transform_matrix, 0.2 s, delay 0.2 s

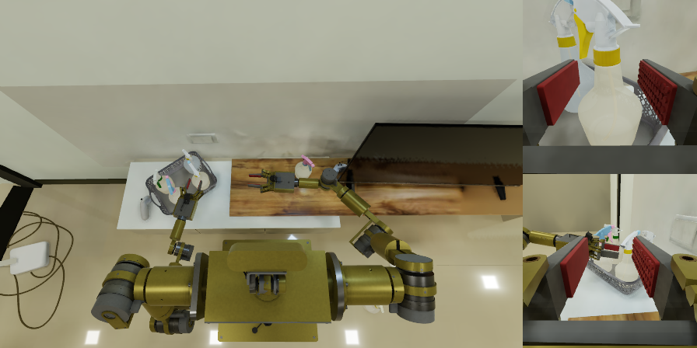R 457 70 240, 8 100 -4, 100 -8 -1, 41. L 498 368 122, 97 -17 -16, -18 -98 -4, 53. Camera -9 2 1410, 39 2 -92, 0 -100 -2
right matrix: 0.009 0.997 0.080 0.457 0.039 -0.080 0.996 0.070 0.999 -0.006 -0.040 0.240; gripper: 0.041
left matrix: 0.152 -0.180 0.972 0.498 -0.069 -0.983 -0.171 0.368 0.986 -0.041 -0.161 0.122; gripper: 0.053

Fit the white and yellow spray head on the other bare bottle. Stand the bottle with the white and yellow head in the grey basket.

right gripper: 0.043
left matrix: 0.150 -0.181 0.972 0.486 -0.068 -0.983 -0.172 0.370 0.986 -0.041 -0.160 0.137; gripper: 0.055
